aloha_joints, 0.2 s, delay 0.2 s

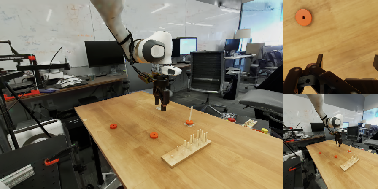R joints 24 37 -12 -103 12 137 23, 620 148 93, -6 1 -100, 31 95 -1, 84. Camera 212 -358 371, 49 82 -30, 84 -53 -6
[0.416, 0.653, -0.204, -1.804, 0.213, 2.385, 0.402, 0.99]

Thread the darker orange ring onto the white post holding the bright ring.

[0.637, 0.428, -0.198, -2.257, 0.184, 2.664, 0.603, 1.00]
